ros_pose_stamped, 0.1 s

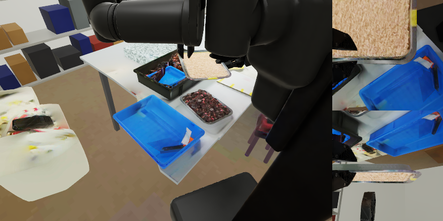R 319 -2 265, 20 94 -27, 5 26 96, 16. L 350 146 313, -2 -6 -100, 21 98 -6, 21. Camera -314 452 657, 70 -23 -67, -32 -95 0
right_pose: {position: {x: 0.3195, y: -0.0023, z: 0.2653}, orientation: {x: 0.081, y: 0.792, z: 0.601, w: 0.063}}
right_gripper: {position: 0.0157}
left_pose: {position: {x: 0.3495, y: 0.1460, z: 0.3130}, orientation: {x: -0.105, y: -0.994, z: 0.032, w: 0.006}}
left_gripper: {position: 0.0209}

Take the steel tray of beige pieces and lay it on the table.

right_pose: {position: {x: 0.3566, y: -0.0167, z: 0.2614}, orientation: {x: 0.124, y: 0.781, z: 0.605, w: 0.090}}
right_gripper: {position: 0.0000}
left_pose: {position: {x: 0.3504, y: 0.1466, z: 0.3136}, orientation: {x: -0.104, y: -0.994, z: 0.032, w: 0.004}}
left_gripper: {position: 0.0219}
